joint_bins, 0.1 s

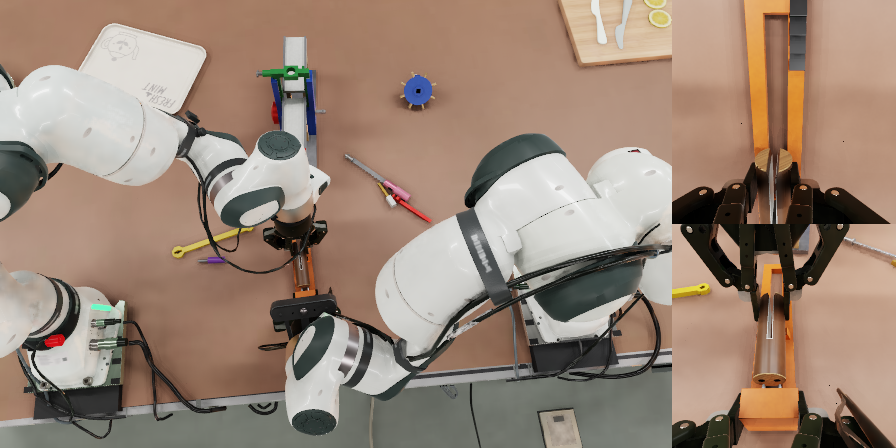R joints 99 37 6 -113 -58 120 145, 0 32 29, 71 4 -71, 5 -100 0, 45. L joints -55 22 -18 -134 -9 151 -66, 107 39 37, -21 -1 -98, 4 -100 0, 30. Camera -210 -24 1088, 33 -2 -94, -9 -100 -1

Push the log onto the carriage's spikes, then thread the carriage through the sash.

128 128 128 128 128 128 128 12 128 128 128 128 128 128 128 0
